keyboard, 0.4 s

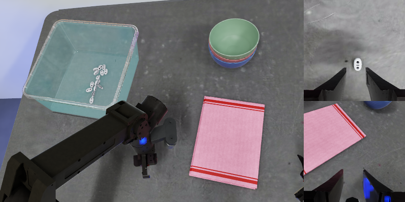R 248 695 213, -27 65 72, 80 -26 54, 25. L -134 800 269, 1 100 1, 6 1 -100, 25. Camera 844, -13 87 48, 99 15 0

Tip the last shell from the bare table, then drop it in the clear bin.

L> d1 r1 w1
